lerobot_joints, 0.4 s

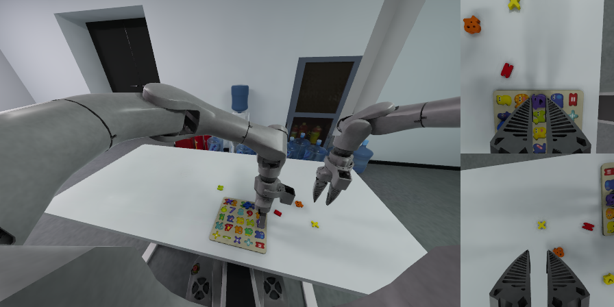R joints 33 -68 -137 -93 -15 46 58, 199 -374 87, 0 0 -100, 34 94 0, 41. L joints -10 -2 110 -89 -59 65 -33, 139 -103 27, 0 0 -100, -97 24 0, 30. Base. Camera -238 26 581, 87 0 -50, 0 -100 -1
{"right_j1.pos": 32.8, "right_j2.pos": -68.0, "right_j3.pos": -136.6, "right_j4.pos": -92.9, "right_j5.pos": -14.6, "right_j6.pos": 46.3, "right_j7.pos": 58.4, "right_grip.pos": 34, "left_j1.pos": -9.9, "left_j2.pos": -2.3, "left_j3.pos": 110.3, "left_j4.pos": -89.1, "left_j5.pos": -58.8, "left_j6.pos": 65.3, "left_j7.pos": -33.4, "left_grip.pos": 25, "forward.pos": 0.0, "left.pos": 0.0, "turn_left.pos": 0.0}

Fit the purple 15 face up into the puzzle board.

{"right_j1.pos": 32.8, "right_j2.pos": -68.0, "right_j3.pos": -136.6, "right_j4.pos": -92.9, "right_j5.pos": -14.6, "right_j6.pos": 46.3, "right_j7.pos": 58.4, "right_grip.pos": 34, "left_j1.pos": -11.6, "left_j2.pos": -3.5, "left_j3.pos": 112.8, "left_j4.pos": -88.2, "left_j5.pos": -62.8, "left_j6.pos": 62.9, "left_j7.pos": -31.7, "left_grip.pos": 21, "forward.pos": -0.1, "left.pos": -0.1, "turn_left.pos": 0.0}
